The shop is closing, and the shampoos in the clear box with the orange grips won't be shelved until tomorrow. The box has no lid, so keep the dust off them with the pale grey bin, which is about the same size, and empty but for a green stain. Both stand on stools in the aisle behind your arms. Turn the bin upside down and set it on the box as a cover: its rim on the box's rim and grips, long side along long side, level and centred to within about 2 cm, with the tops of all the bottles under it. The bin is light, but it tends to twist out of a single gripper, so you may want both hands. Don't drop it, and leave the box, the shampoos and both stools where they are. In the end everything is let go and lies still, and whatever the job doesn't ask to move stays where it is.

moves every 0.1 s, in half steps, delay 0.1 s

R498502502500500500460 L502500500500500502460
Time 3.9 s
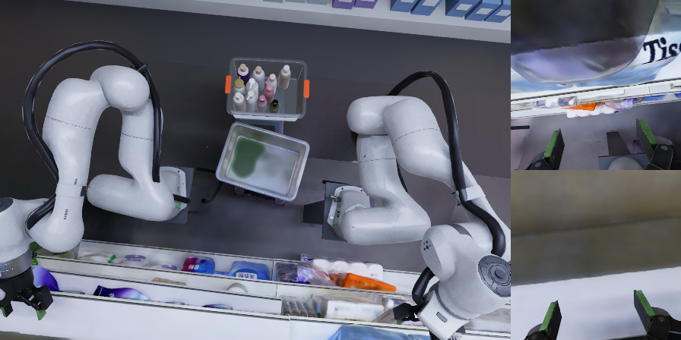C581 R344715179490554416401497511087e409687334 L607713177498586450400503508088e595705320

R496504504502500498460 L504502502500498502460
R488512518505498495461 L520506502501494510461
R479520529507496493472 L535510504502490518472
R466532552511492487482 L559516509503486530482
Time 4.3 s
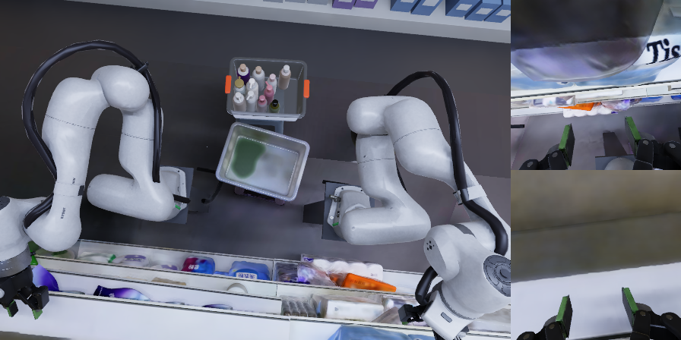C581 R343717182491556418401499510059e409688334 L609714178495586450400497504060e594704320

R462542569512488481492 L574520516504480538491
R461552595511482477500 L594528531503476546500e454464483
R464558609509480475500 L603532540502474550500e455458479
R472562620505478473500 L605538556500472548500
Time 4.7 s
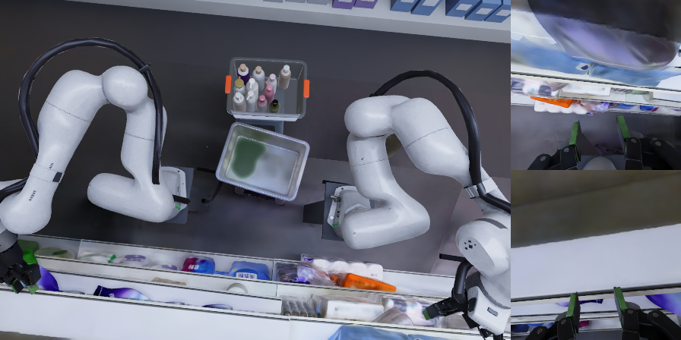C581 R335727198508563423401514501046e410693337 L625719182477583449407466487046e588700318

R476560622503480475500 L600540565499474546500
R486560622499480476500 L592544578499476542500
R490562624499482478500e499526510 L591548588499478540500
R497566627497484478500 L578552600498478534500
